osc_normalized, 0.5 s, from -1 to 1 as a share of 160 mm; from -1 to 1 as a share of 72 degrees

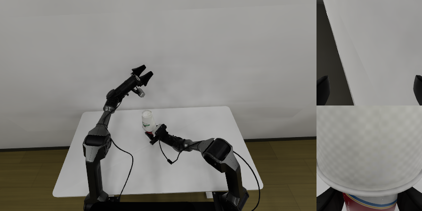R 382 80 134, 60 75 -29, 78 -63 0, 57. L 551 74 464, 45 -80 39, 89 38 -25, 98. Camera -62 19 923, 63 0 -78, -3 -100 -3

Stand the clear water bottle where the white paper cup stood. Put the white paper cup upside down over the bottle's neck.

[-0.077, 0.217, -0.219, -0.006, 0.001, -0.005, -0.07, 0.005, -0.002, -0.011, 0.003, 0.003, 0.003, -1.00]
